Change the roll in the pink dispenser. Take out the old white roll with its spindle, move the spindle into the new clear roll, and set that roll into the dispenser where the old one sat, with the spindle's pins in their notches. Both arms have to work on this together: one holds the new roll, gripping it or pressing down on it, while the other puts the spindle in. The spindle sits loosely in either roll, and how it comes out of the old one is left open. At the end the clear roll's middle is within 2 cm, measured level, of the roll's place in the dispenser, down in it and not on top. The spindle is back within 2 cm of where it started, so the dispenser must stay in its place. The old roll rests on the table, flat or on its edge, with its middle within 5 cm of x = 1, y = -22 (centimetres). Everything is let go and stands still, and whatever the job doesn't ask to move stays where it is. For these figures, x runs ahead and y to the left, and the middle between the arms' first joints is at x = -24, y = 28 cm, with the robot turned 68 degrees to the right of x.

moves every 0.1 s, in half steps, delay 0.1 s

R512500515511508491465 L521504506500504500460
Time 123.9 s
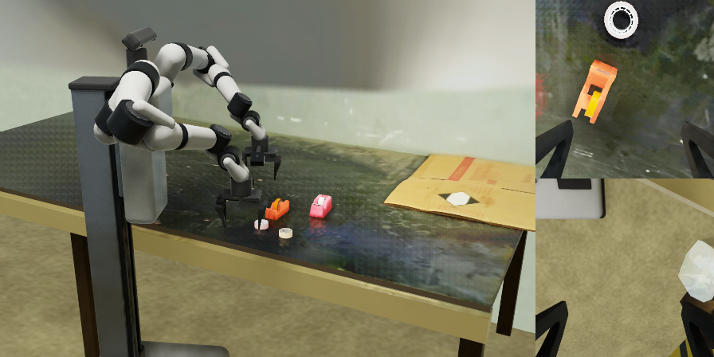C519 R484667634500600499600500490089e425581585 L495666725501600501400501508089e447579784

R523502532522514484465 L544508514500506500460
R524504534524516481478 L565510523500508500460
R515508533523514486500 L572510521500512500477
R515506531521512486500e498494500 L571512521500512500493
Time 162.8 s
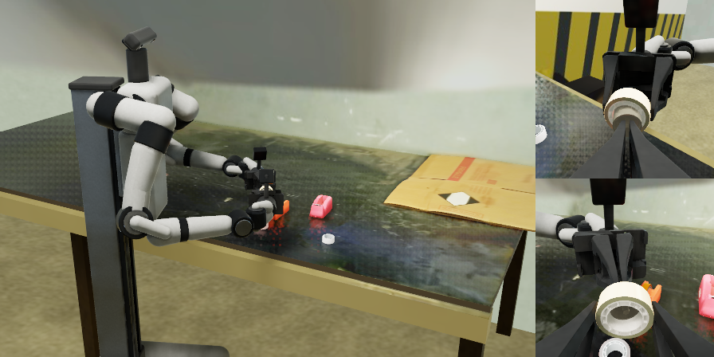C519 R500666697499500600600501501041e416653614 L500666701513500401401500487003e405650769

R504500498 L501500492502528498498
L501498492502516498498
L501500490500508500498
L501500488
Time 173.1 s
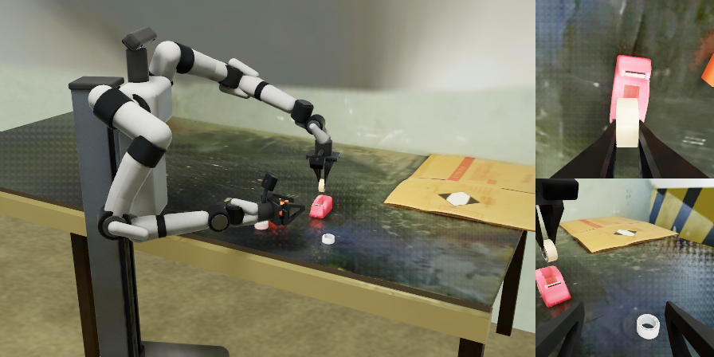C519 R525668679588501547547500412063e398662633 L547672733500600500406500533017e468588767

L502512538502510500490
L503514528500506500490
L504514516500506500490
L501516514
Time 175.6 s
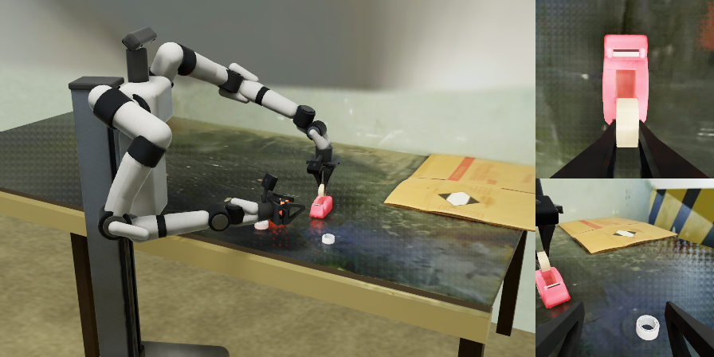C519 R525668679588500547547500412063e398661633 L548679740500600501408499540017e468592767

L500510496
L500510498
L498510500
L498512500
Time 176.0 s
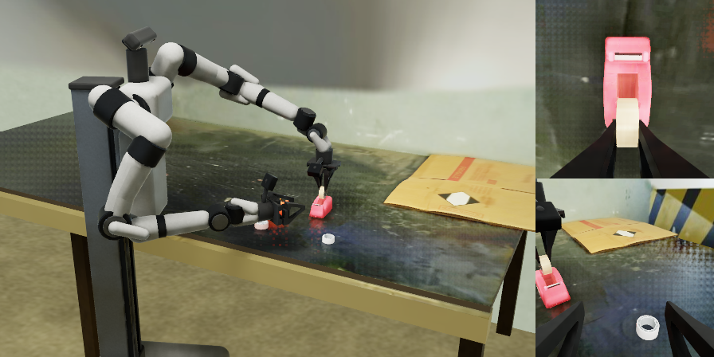C519 R525668679588500547547500412063e398661633 L548681740500600501408499539017e469594766

L498508498
L498508498
L500510498
L500508500
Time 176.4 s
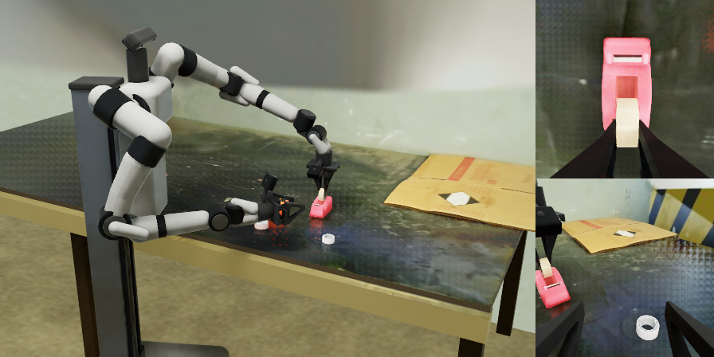C519 R525668679588500547547500412063e398661633 L548683740500600501408500540017e469594766

L498510498
L498510498
L498510498
L498510498
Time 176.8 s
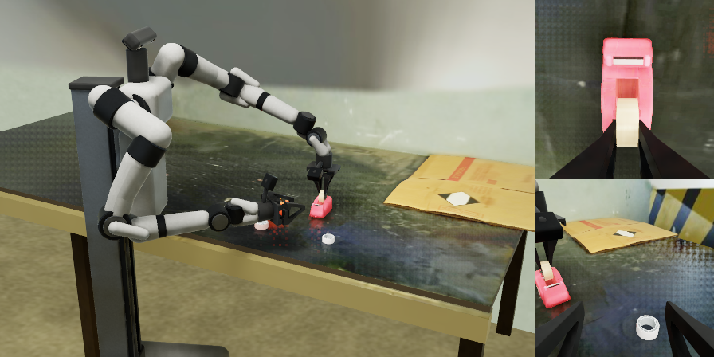C519 R525668679588500547547500412063e398661633 L548685740500600501408499539017e469595765

L500512500
L500512498
L498512498
L496516498
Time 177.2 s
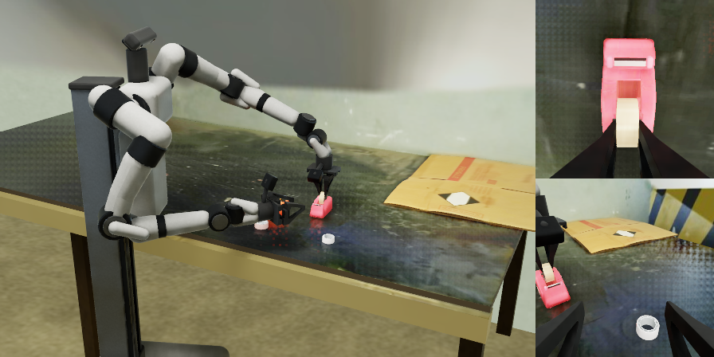C519 R525668679588500547547500412063e398661633 L548686740500600501408500540017e470596765

L496520498
L492524499
L500500500500500500490
L500500500
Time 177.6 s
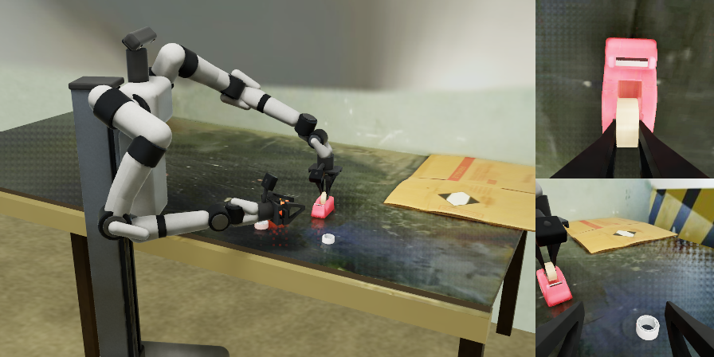C519 R525668679588500547547500412063e398661633 L550686740502600501408501539017e470597764

hold
L496504500
L496504500
L496504500
L494500497500504500490
L491496495500508500490
L491502495500508500490
L496508498
L498506500
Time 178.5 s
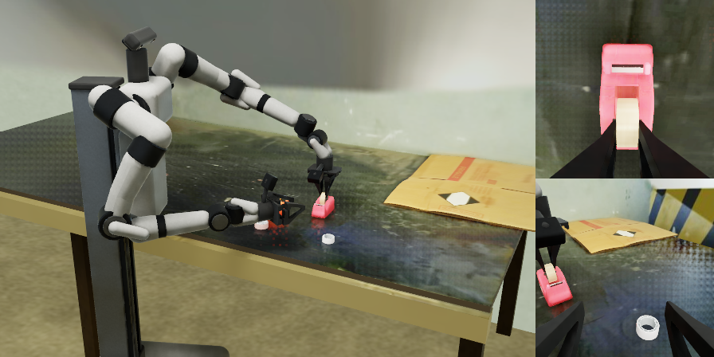C519 R525668679588500547547500412063e398661633 L549686739502600501409501542017e470597764

L498506498
L500504500
L500508502
L500512500
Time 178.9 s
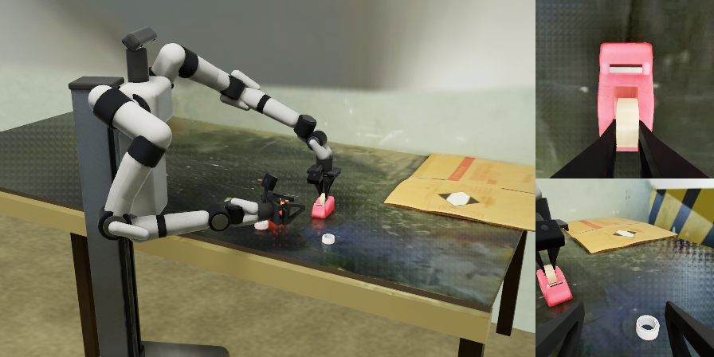C519 R525668679588500547547500412063e398661633 L549687739502600501409501542017e470597764

L498514498
L498512498
L500508498
L500506500
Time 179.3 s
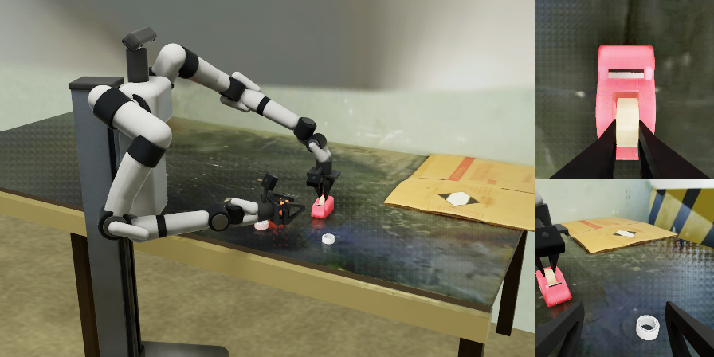C519 R525668679588500547547500412063e398661633 L549689739501600501410501543017e470598764

L500504500
L498504500
L498504500
L498504500
L498504500
L498504500
L498504500
L498504500500500502519
L498504500500500502519
L496504500500500502516
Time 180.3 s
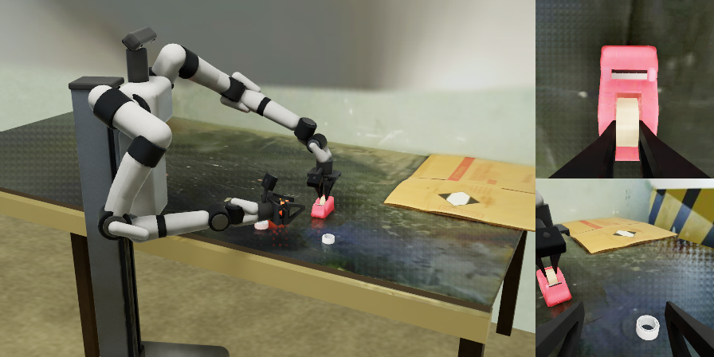C519 R525668679588500547547500412063e398661633 L549690739502600501410501543031e470599763

hold
hold
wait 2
L500478500
L500456500
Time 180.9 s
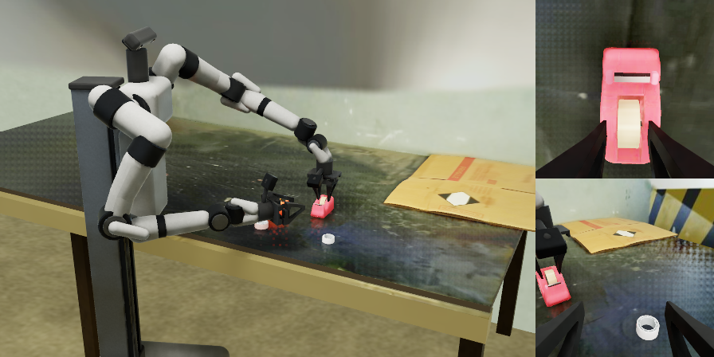C519 R525668679588500547547500412063e398661633 L548690739500600501410500543033e470597764

L504422500
L510396501
L512424503
L511466505
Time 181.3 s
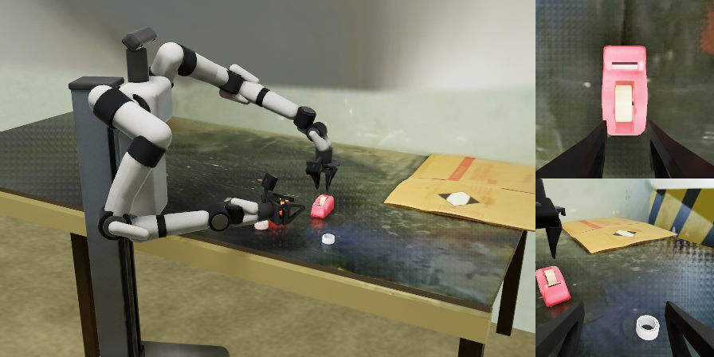C519 R525668679588500547547500412063e398661633 L549675739501600500410501544033e468592766

hold
hold
hold
L502496498
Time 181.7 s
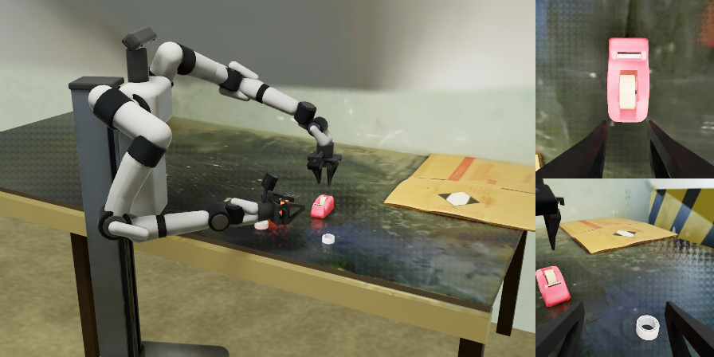C519 R525668679588500547547500412063e398661633 L549675739501600501410501543033e468591767

hold
hold
hold
hold
